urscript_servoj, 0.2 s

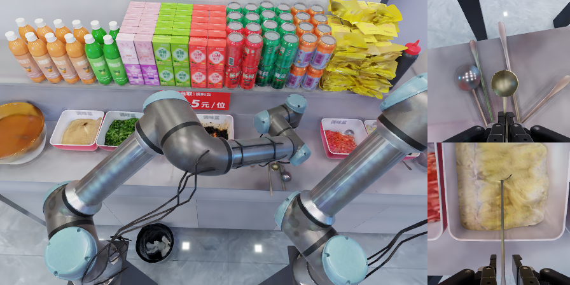R joints 36 -57 91 -119 -97 126, 459 -801 151, -14 -1 -99, 1 -100 1, 23. L joints 28 -33 61 -114 -95 -51, 471 -286 60, -11 2 -99, 17 98 0, 5. Camera -132 1 1052, 56 -1 -83, 2 -100 3
servoj([0.6327, -0.9915, 1.5828, -2.0787, -1.6894, 2.2061]) # right
rq_move(187) # right
servoj([0.4967, -0.5784, 1.0644, -1.9874, -1.6554, -0.8926]) # left
rq_move(240) # left

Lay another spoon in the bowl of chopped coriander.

rq_move(189) # right
servoj([0.4973, -0.5869, 1.0615, -1.9798, -1.6553, -0.8922]) # left
rq_move(255) # left
